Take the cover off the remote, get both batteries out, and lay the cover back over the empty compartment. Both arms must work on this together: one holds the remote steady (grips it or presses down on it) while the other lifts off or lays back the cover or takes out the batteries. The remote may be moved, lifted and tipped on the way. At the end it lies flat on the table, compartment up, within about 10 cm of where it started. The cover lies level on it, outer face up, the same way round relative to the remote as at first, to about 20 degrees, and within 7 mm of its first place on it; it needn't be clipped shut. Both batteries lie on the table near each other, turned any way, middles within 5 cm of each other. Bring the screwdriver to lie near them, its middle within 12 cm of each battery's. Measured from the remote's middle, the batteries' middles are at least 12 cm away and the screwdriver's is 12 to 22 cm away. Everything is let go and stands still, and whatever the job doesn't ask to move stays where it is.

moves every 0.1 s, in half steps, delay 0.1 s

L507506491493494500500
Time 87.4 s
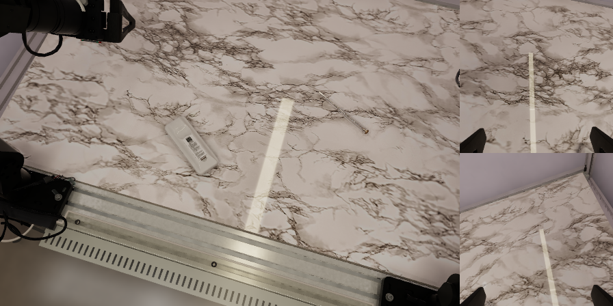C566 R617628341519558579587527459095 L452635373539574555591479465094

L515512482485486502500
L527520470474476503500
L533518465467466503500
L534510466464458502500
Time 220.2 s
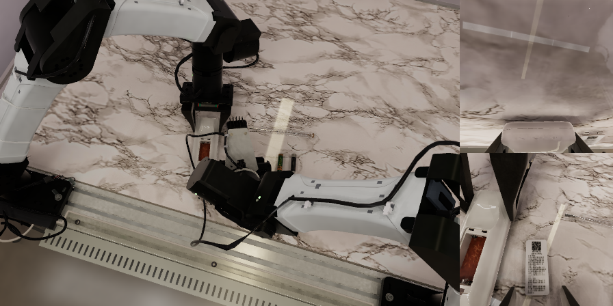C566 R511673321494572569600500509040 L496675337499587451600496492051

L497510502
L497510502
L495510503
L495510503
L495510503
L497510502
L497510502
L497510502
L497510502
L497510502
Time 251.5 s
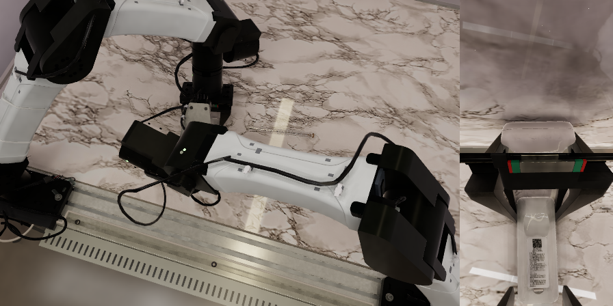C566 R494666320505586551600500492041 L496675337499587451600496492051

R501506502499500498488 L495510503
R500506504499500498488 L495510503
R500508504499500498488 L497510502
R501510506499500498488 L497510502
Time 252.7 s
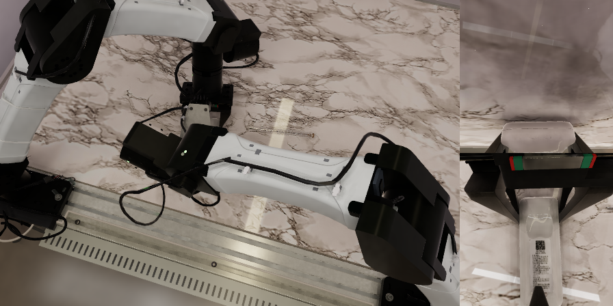C566 R494668321503586552600502492000 L496675337499587451600496492051

R511550503497500495500 L497510502
R513550502497500495500 L497510502
R512550500496500493500 L497510502
R512546500496500493500 L495510503
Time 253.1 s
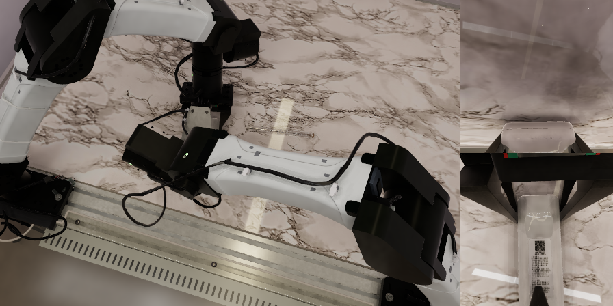C566 R494669321503585552600502491000 L496675337499587451600496492051

R510540501496500493500 L495510503
R510540501496500493500 L497510502
R510540501496500493500 L497510502
R510540501496500493500 L497510502
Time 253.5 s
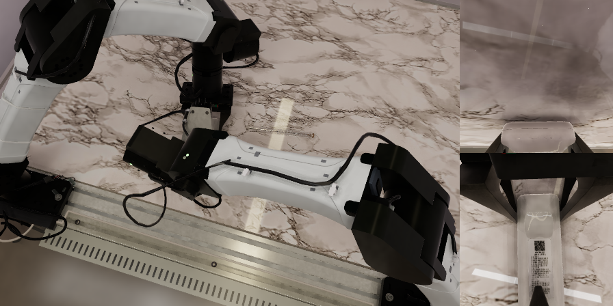C566 R494670321503585552600502491000 L496675337499587451600496492051

R512538500496500493500 L495510503
R511530498497498495500 L495510503
R511528498495498496500 L495510503
R510526497494498494500 L497510502
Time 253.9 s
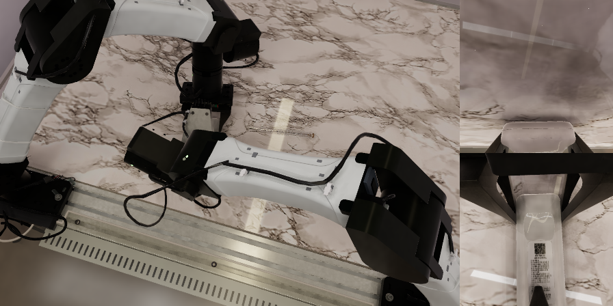C566 R494672322503585553600502492000 L496675337499587451600496492051

R509518495495500496500 L497510502
R509518495494500497500 L497510502
R509518495494500497500 L497510502
R509518495494500497500 L495510503
R509518495494500497500 L495510503
R509518495494500497500 L497510502
R509518495494500497500 L497510502
R509518495494500497500 L497510502
R509518495494500497500 L495510503
R509518495494500497500 L495510503
R509508495494500497500 L497506502
R509500495494500497500 L498502501
R509480495494500497500 L498498501
R509458495494500497500 L498496501
R524436490494500497520 L499496503504502502530
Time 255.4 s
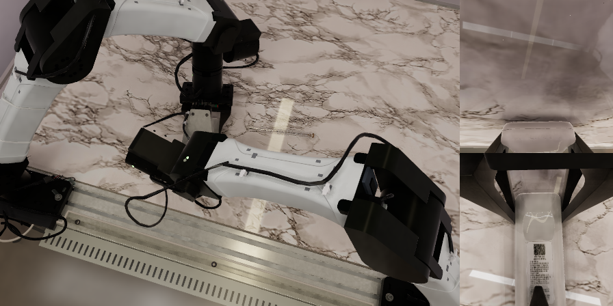C566 R494672322503585552600501492000 L496675337499587451600496492051

R539414484496500498520 L499496503504502502530
R536400479499498503515 L499496503503502501525
R541384471501498509532 L510498506
R546370471503498512532 L510498506504502495500
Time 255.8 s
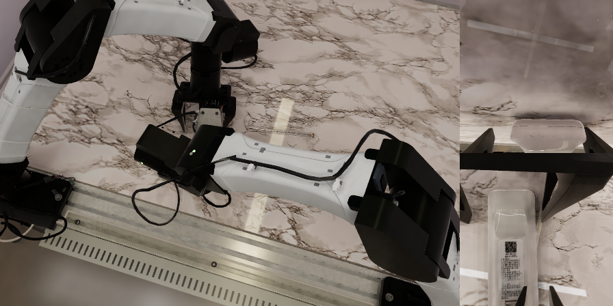C566 R503669319510587548599493492031 L494675337496587450600499491079

R552366470504498514519 L512498505504502495500
R541384476505498513500 L512498505504502495500
R543390475505498513519 L512498505504502495500
R547396473504496511519 L513498506504502495500
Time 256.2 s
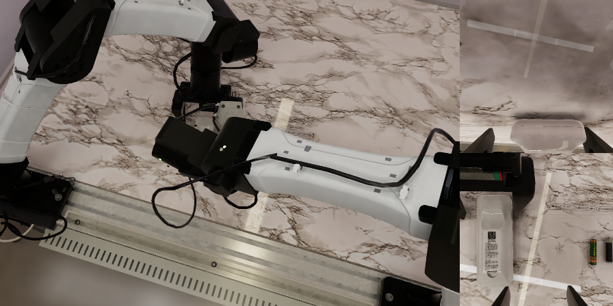C566 R510657316508587549600495492058 L494675337496587450600499491079

R538414478503498510512 L512490509504502495500
R520424486504498511500 L513482511504502495500
R502440492504498511500 L513468514504502495500
R498454492503498510500 L514454515504502495500
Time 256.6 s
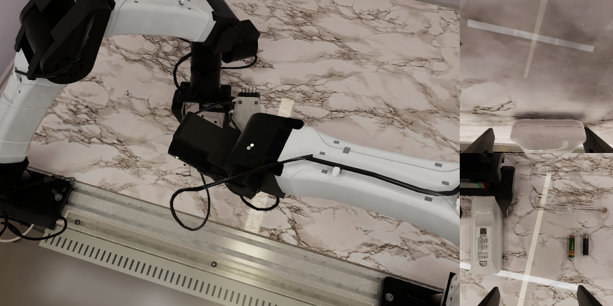C566 R515652314508587549600495492069 L494675337496587450600500491079

R498454492503498510500 L514434524506502494500
R498454492503498510500 L515414530505502493500
R496456493503498510500 L514400531502500492500
R494462494505498509500 L508400530500500493500
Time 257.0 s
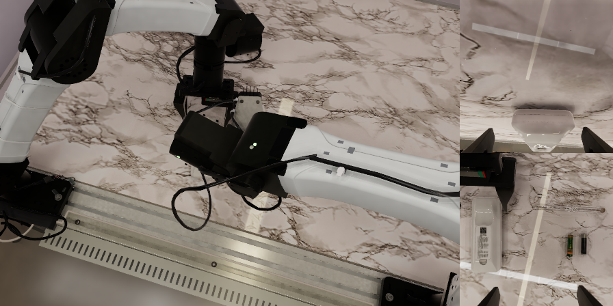C566 R516649314507587549600497492069 L496670340495588453600500490079

R494476497503498505500 L501410522
R493492500 L499422514
R494500501 L498434508
R492500502 L499438505
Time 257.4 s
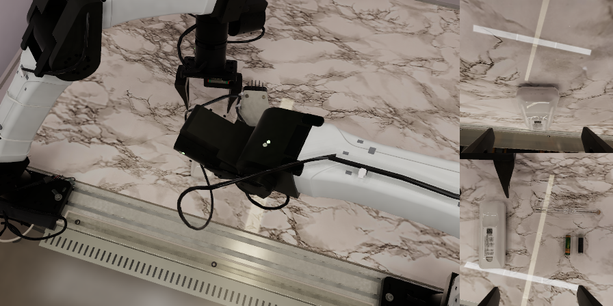C566 R516646314505586550600499492069 L497663344495588453600501490079

R492500502 L500440507499500494500
R492500502 L502440508499500491500
R494502501 L503440510499500491500
R496504500 L505440509499500491500
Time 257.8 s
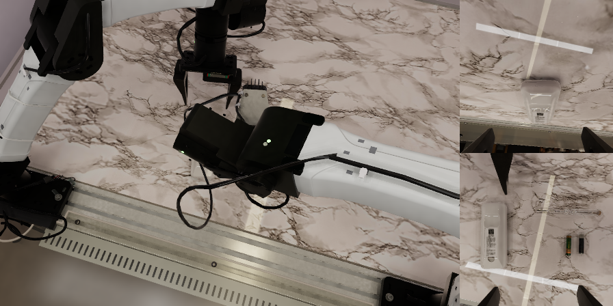C566 R516646314504586550600500492069 L496660345494588453600502490079

R497506499 L506440510499500491500
R497506499 L507446508499502491500
R498508501 L509448507499502491500
R500508500 L510448506501502490500
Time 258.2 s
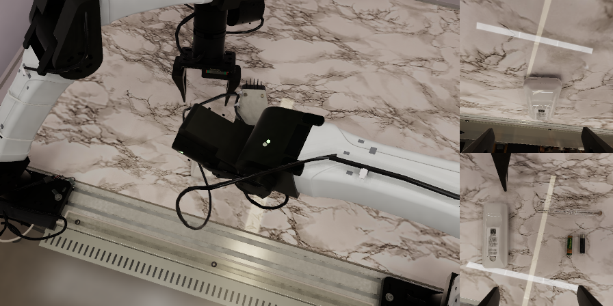C566 R515646314504586550600500493069 L495659345494588452600502491079

R500506500 L510448506501502490500
L509452504499502491500
L503460498
L499466494
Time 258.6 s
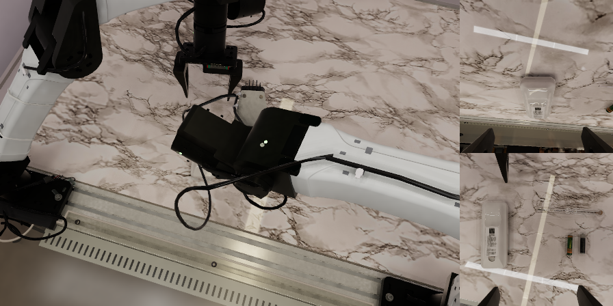C566 R515646314504586550600499493069 L497657347497589454600498491079

L498470492
L498478492
L496488493494502506500
L493498492493502509500
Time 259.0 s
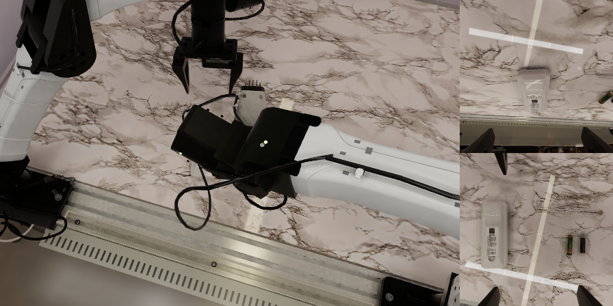C566 R515646314504586550600499493069 L498653347501589455599494491079

L493502495494502510500
L493502495494502510500
L493502495494502510500
L493502495494502510500
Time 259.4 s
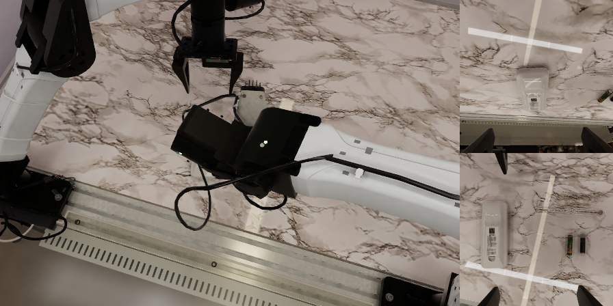C566 R515646314504586550600499493069 L498653347501589455599494491079

L493502495494502510500
L493502495494502510500
L493502495494502510500
L493502495494502510500
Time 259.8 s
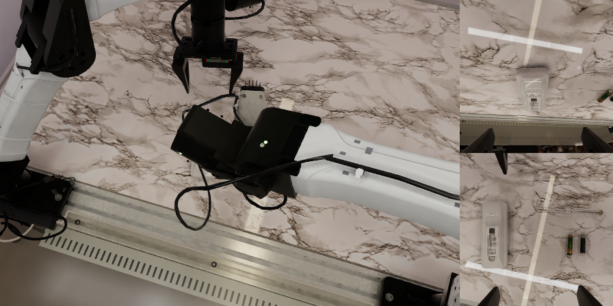C566 R515646314504586550600499493069 L498653347501589455599494491079

L493502495494502510500
L493502495494502510500
L493502495496502509500
L493502495494502510500
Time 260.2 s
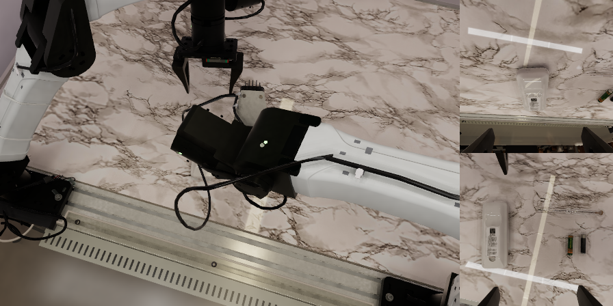C566 R515646314504586550600499493069 L498653347501589455599494491079

L493502495494502510500
L493502495496502509500
L493500495496502509500
L493500495496502509500
L493500495496502509500
L493500495496502509500
L493500495496502509500
done
